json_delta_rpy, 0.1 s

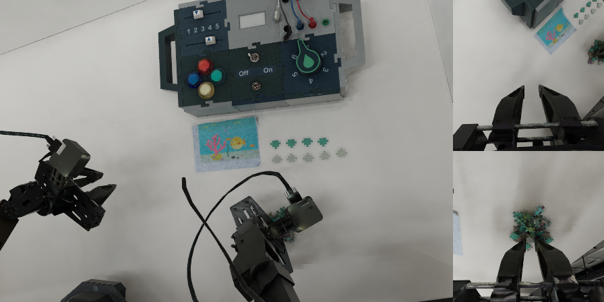R 183 -23 17, -8 12 -99, -85 -53 0, 16. L 282 266 137, 24 -22 -94, -61 -79 3, 30. Camera 292 -200 859, 7 29 -95, 2 -96 -29

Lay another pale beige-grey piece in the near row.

{"right": {"position": {"x": 0.2, "y": -0.2, "z": 1.8}, "grip": 0.14}}
